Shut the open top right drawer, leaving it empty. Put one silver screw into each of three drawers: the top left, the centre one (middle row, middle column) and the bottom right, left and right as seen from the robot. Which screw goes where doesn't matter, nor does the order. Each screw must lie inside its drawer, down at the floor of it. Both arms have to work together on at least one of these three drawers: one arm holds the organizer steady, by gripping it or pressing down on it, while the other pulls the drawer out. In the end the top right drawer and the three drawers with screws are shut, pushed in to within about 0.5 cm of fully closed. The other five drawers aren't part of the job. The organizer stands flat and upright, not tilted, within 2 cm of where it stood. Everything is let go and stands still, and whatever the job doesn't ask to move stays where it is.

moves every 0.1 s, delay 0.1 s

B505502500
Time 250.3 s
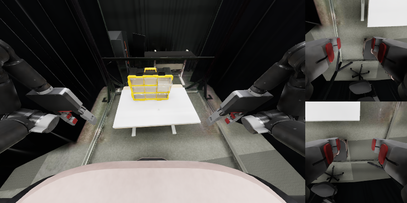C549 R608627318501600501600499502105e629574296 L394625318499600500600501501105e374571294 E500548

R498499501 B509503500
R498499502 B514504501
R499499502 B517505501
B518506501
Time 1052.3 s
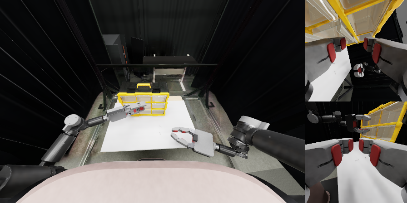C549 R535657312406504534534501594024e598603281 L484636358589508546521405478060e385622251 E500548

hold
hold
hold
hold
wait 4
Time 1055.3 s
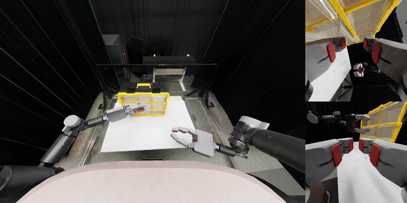C549 R535657312406504534534501594024e598603281 L484636356589508546521405478061e385622250 E500548

L500500489
L500500488
L500500486
L500500486
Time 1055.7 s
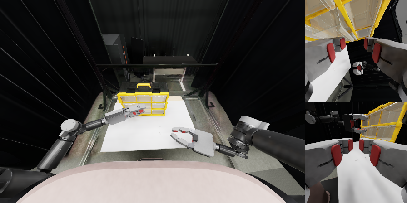C549 R535657312406504534534501594024e598603281 L484636351589508546521405477061e384624244 E500548

L500500490
L500500490
L500500489
L500499490
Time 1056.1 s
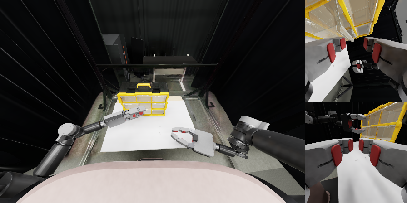C549 R535657312406504534534501594024e598603281 L484636346589508546520405478059e384624240 E500548

L500499491
L500500492
L500500494
L500500495
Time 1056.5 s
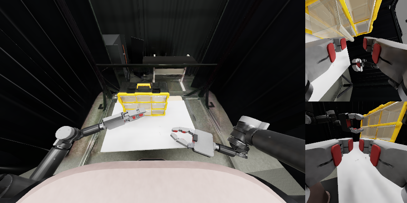C549 R535657312406504534534501594024e598603281 L484636343589508546520405477059e384625236 E500548

L500500494
L500500494
L500499495
L500500496
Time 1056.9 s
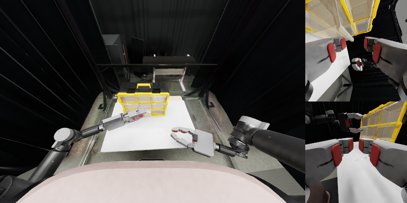C549 R535657312406504534534501594024e598603281 L484636341589508546520405477061e384625234 E500548

L500500496
L500499496
L500499496
L500500497
